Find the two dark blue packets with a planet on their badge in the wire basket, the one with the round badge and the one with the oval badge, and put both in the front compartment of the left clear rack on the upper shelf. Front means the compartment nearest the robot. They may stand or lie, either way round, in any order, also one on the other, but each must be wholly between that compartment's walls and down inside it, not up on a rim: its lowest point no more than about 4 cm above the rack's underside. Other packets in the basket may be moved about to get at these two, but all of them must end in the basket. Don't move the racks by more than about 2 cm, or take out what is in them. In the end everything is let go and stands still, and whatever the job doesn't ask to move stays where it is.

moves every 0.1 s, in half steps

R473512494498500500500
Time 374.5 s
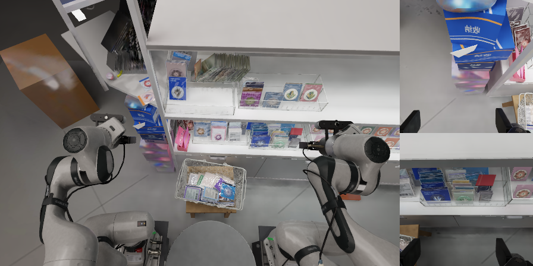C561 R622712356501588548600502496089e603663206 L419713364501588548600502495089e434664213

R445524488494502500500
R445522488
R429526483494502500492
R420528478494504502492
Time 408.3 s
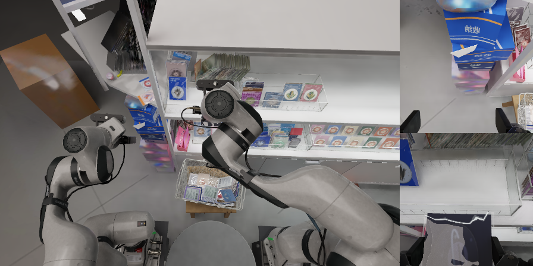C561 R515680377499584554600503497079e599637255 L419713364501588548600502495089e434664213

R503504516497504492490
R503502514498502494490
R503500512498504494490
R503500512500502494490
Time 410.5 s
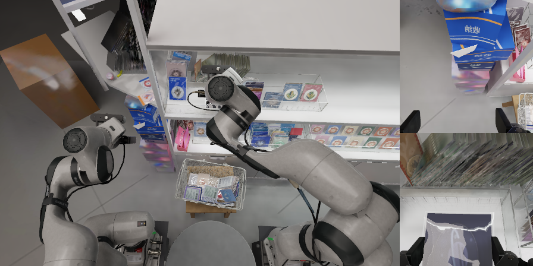C561 R521684403502580560600500496079e595636270 L419713364501588548600502495089e434664213

R492516583
R489512573
R490510561
R492510553
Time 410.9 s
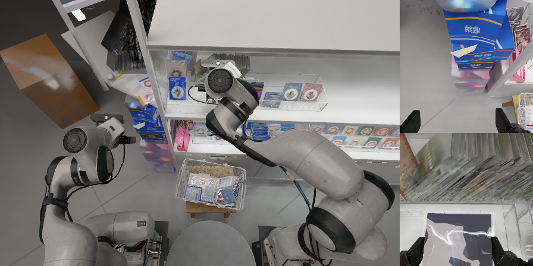C561 R521685411502580560600500496079e594637277 L419713364501588548600502495089e434664213

R491514545
R493520537
R492534529498500500490
R494546525496500500490
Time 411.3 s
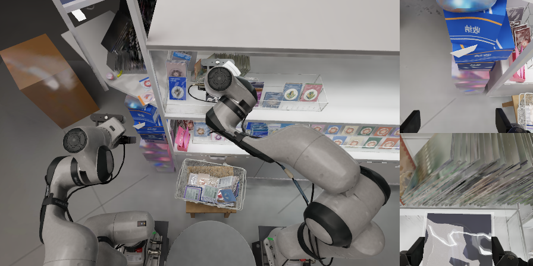C561 R520688414502580560600500496079e593637280 L419713364501588548600502495089e434664213

R493564521492500501490
R495574518490500501490
R495568514490500501490
R495564510490500501490
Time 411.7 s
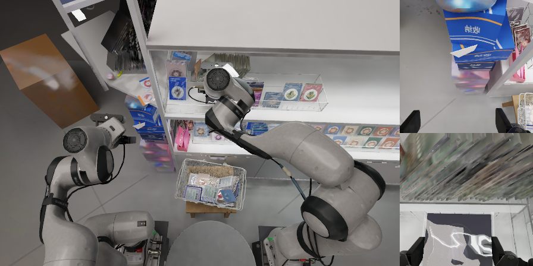C561 R520696415503583556600499496079e592638283 L419713364501588548600502495089e434664213

R495556508490500503490
R494550506492500503490
R494546504492500503490
R494542504494500502490
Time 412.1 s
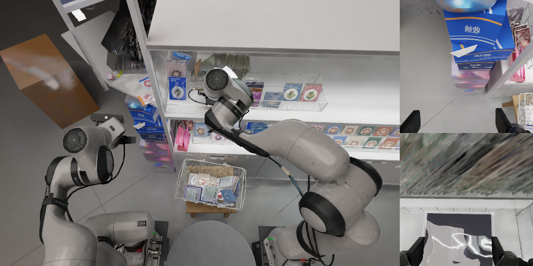C561 R520701415503585553600499496079e592639285 L419713364501588548600502495089e434664213

R494540502494500502490
R494536502494500502490
R496536502494500504490
R496536502494500504490
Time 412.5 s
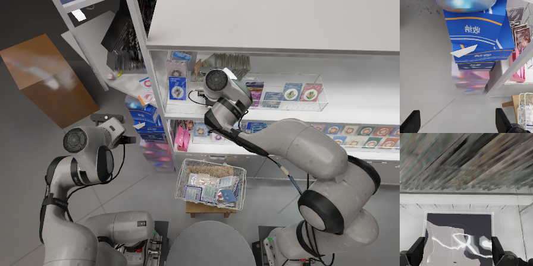C561 R520704415503586552600499496079e591639286 L419713364501588548600502495089e434664213

R496534502
R496528504
R494524502
R494520502
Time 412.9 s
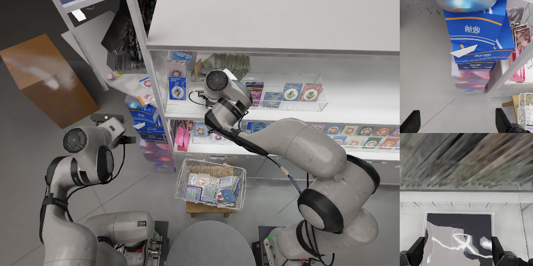C561 R520705415503586551600499496079e591639287 L419713364501588548600502495089e434664213

R494518502
R494518502
R494518502
R494518502
R494518502
R496516502
R498512502
R498506500
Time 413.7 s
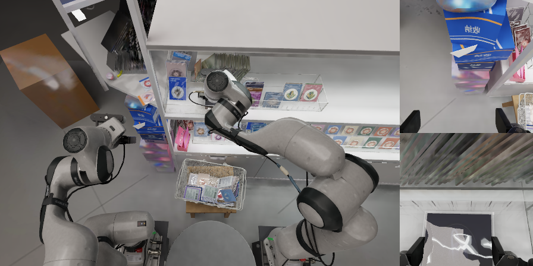C561 R520708416502586550600500496079e591639288 L419713364501588548600502495089e434664213

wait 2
R498496498
R498496498
R498496498
R498496498
R498496498
R500496498
R500496498
R500496498500500498514
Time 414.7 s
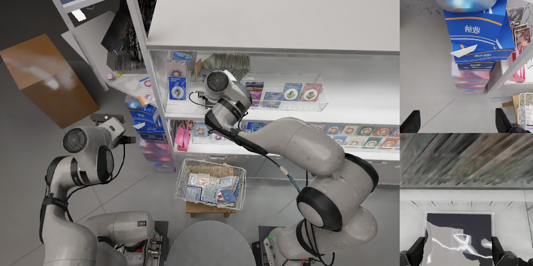C561 R520708416502587550600500496079e591640288 L419713364501588548600502495089e434664213

R500496498500500498510
R500496498500500500510
hold
hold
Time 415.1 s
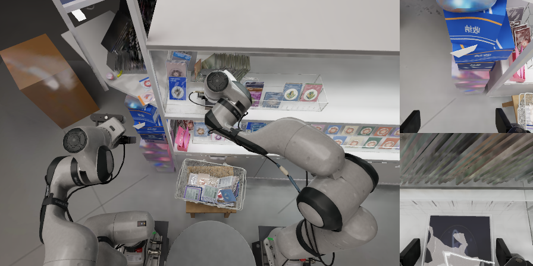C561 R520708416502587550600500496089e591639288 L419713364501588548600502495089e434664213

hold
hold
hold
hold
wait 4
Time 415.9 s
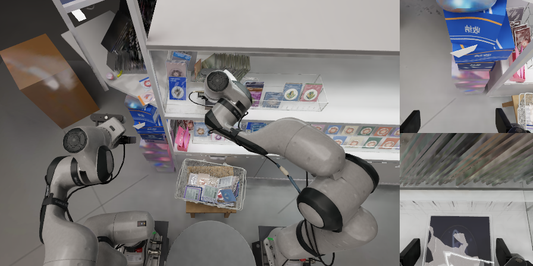C561 R520707416501586550600501496089e591639288 L419713364501588548600502495089e434664213

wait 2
R499476492506500498500
R499450484510500497500
R497418462516500497500
R500396444518502497500
R502390414516504497500
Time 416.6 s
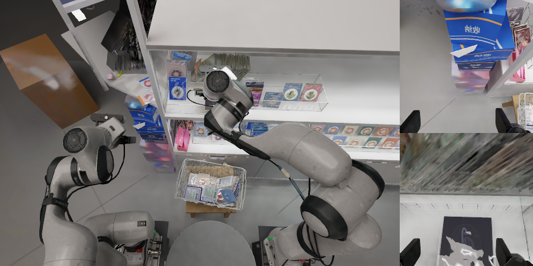C561 R517696412500583556600502498089e592638281 L419713364501588548600502495089e434664213

R504394389512508495500
R503428377502516496500
R501460378494520498500
R500486384488524499500
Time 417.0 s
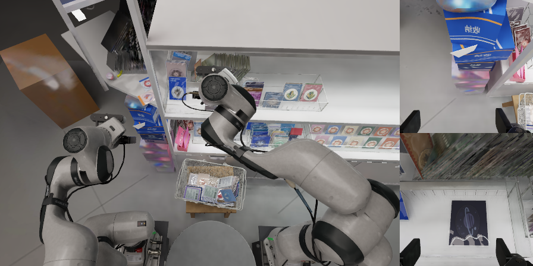C561 R516682396503582557600501494089e595636269 L419713364501588548600502495089e434664213

R502504418490520501500
R501514424488522501500
R500520420486524501500
R497524408484528501500
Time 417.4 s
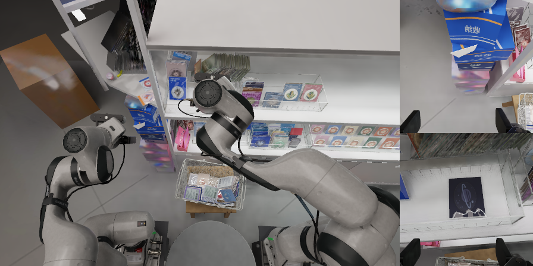C561 R515683384506586551599501487089e595636265 L419713364501588548600502495089e434664213

R497518426490522499500
R497530434488530503500
R498546440484540505500
R498570446478548508492
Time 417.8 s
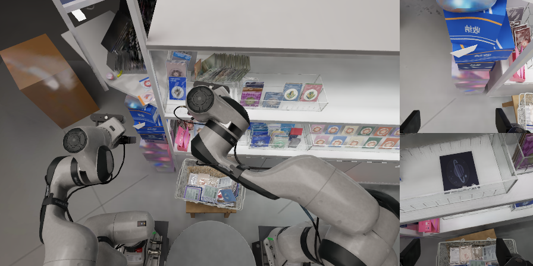C561 R514686373510589543597502474088e595636263 L419713364501588548600502495089e434664213

R496586450478552508492
R496574468482542505495
R494580472482540505500
R492584472482542507500
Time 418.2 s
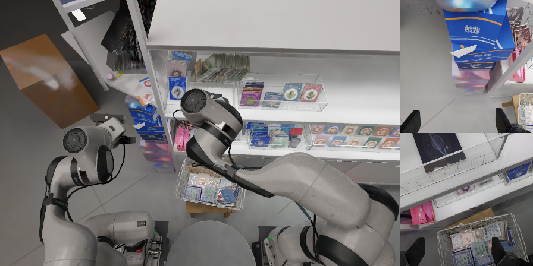C561 R512697367513594532590502456081e594636266 L419713364501588548600502495089e434664213

R494574476484538505500
R492580474486540505493
R490586473486540505493
R490584473486540505495
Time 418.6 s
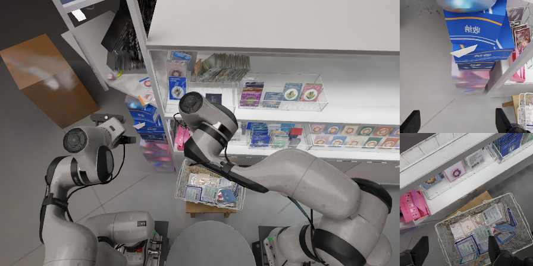C561 R511708363514596522582501442074e592637270 L419713364501588548600502495089e434664213

R488590475488540505500
R484594479490540505500
R479598481494542506500
R475602482494542506495
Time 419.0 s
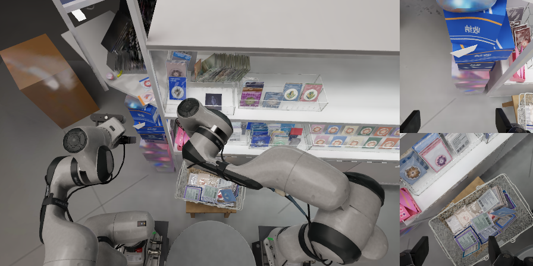C561 R509720359515598514570499429074e590637274 L419713364501588548600502495089e434664213

R473604484494540506495
R473606484494540506495
R477582490496532506500
R477582488496532506500
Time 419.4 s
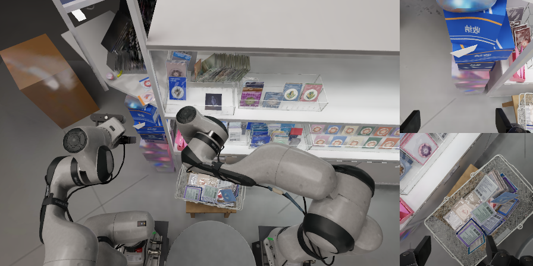C561 R506734356515599508559497419069e588638279 L419713364501588548600502495089e434664213

R475584486496534506500
R471592482496536506500
R475578484496530504500
R473582484496530504485
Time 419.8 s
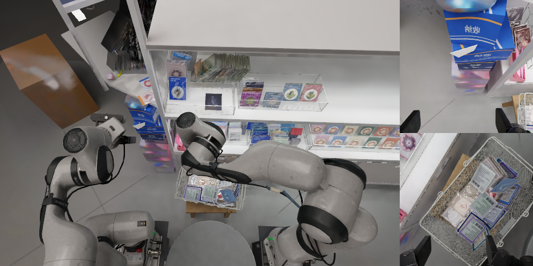C561 R504744354513599504548497413069e587639283 L419713364501588548600502495089e434664213

R471586484496532504485
R469594482496536506488
R475580484496530504500
R475582484496530504500
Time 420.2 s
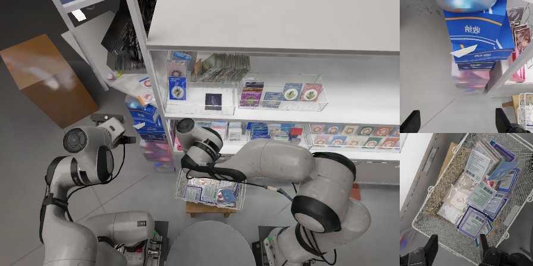C561 R500757352511599498535494407054e584642290 L419713364501588548600502495089e434664213

R473584484496532504500
R471594484496536506500
R475578486498530504500
R477584488498530504500
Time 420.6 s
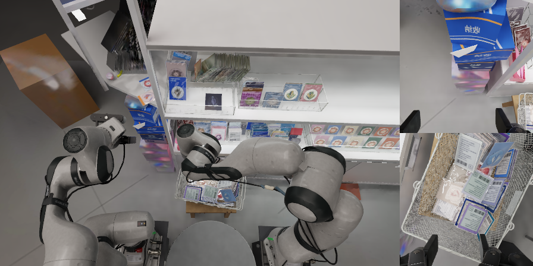C561 R497768349508599494522492403054e581644296 L419713364501588548600502495089e434664213

R475586488498532504500
R473594486496536504500
R477578490498528502500
R477582488498528502500
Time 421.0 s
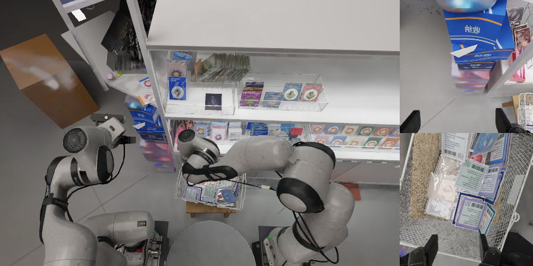C561 R494779346505599490509489401054e578648302 L419713364501588548600502495089e434664213

R477578490498528502500
R477576490498528502500
R479570491500526502500
R481560493500522502500e469524516
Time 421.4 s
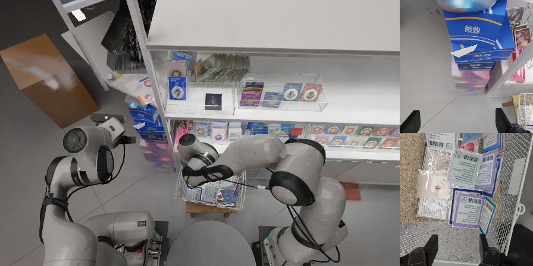C561 R492789345502599487498487401054e575652306 L419713364501588548600502495089e434664213

R484550495500520502500e469520508
R483540493500516502500
R485526491500514502500
R485522493500512502500
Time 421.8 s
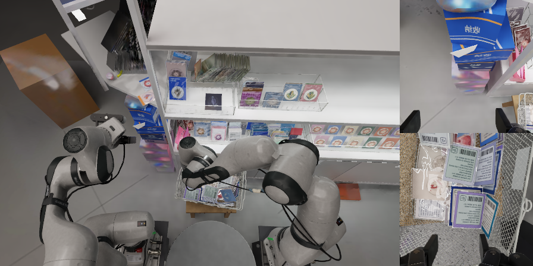C561 R491795344501599487493487401054e571654307 L419713364501588548600502495089e434664213

R488520495500512502500
R489524493500514502500e480508495
R487526493498514502500e475510494
R487528491498512502500
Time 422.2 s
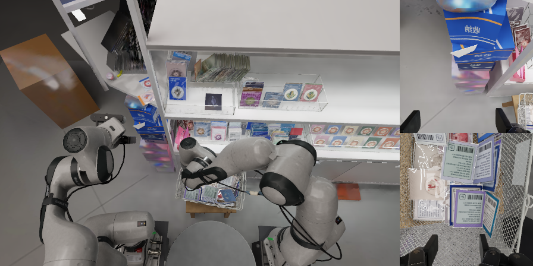C561 R490797344499599486488486402054e570655307 L419713364501588548600502495089e434664213

R489520491500508502500
R491516493
R494510496
R496508496
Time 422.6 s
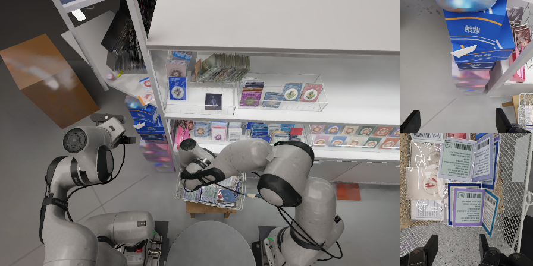C561 R489798344499599486487486402054e568655306 L419713364501588548600502495089e434664213

R496508494
R496508494
R496508494
R496508494
R496508494
R496508494
R498506494
R500504496
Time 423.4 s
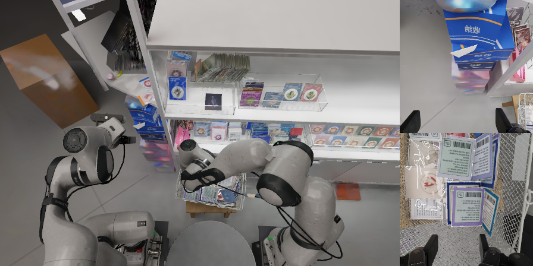C561 R489799343498599486487486402054e568656307 L419713364501588548600502495089e434664213

hold
hold
hold
R498530498488502501500
R498558498478502502500
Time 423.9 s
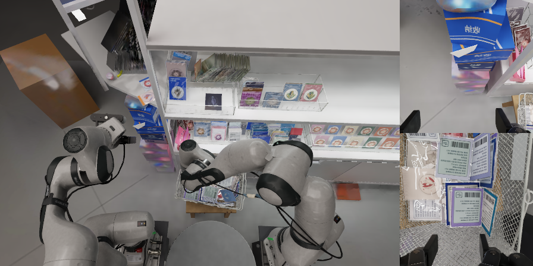C561 R489800342498599485485485402054e567657308 L419713364501588548600502495089e434664213

R498560500476500502500
R494576506470496504500
R488582507464496507500
R484578503464496507500
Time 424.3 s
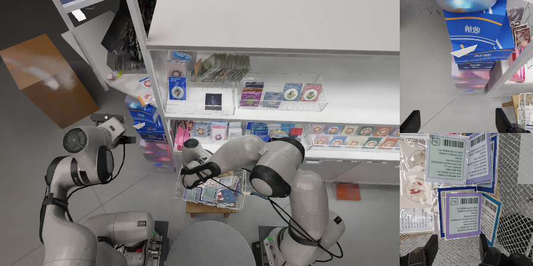C561 R490812342497596474483474405054e565664315 L419713364501588548600502495089e434664213

R482578503470494506500e485584567
R482572503478494506500
R482554499484494505500
R486544501490494503500
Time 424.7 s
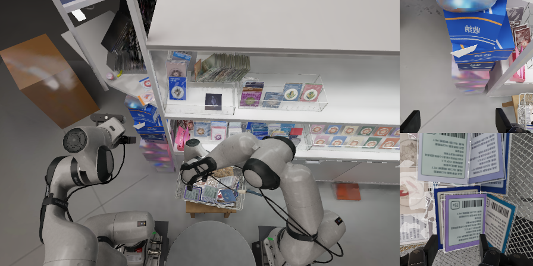C561 R490823342495594465484465408054e563674322 L419713364501588548600502495089e434664213

R488536505492494503500
R490530507494494502500
R493528509496494502500
R493524509498494502500
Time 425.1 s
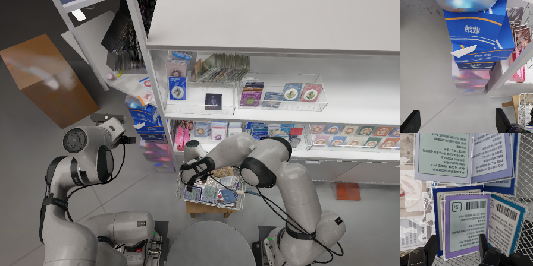C561 R489827342495593463484463408054e562678325 L419713364501588548600502495089e434664213

R493522509498494502500
R493518509500494502500
R493518511500494504500
R493520511500494504500
